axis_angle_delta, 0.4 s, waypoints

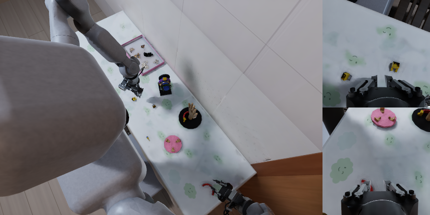R 323 -343 74, -8 52 -85, 95 29 9, 29. L 265 321 69, 1 -7 -100, -39 92 -7, 17. Camera 107 -174 1105, 21 31 -93, 83 -56 0

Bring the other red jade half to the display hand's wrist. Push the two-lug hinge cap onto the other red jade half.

right position: 0.4 -3.7 -1.7; rotation: -0.46 0.71 -0.53 5.6; gripper: 2.9
left position: -2.9 2.9 -0.6; rotation: 0.27 -0.03 -0.96 16.3; gripper: 1.6
